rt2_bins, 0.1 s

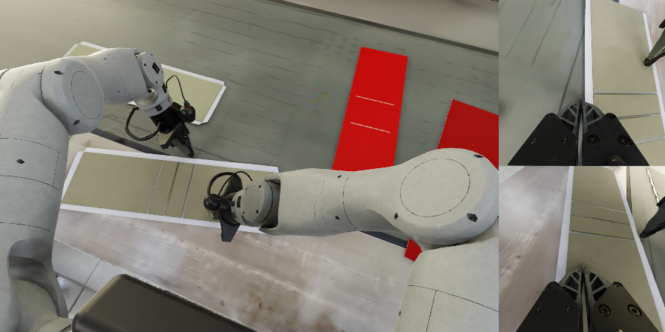R 331 164 15, 4 61 -79, 94 25 24, 0. L 464 290 14, -12 -43 -89, -94 -25 24, 0. Camera 91 -41 771, 45 19 -87, 38 -93 0

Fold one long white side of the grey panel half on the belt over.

0 128 128 128 128 128 128 255 128 128 127 128 128 128 255
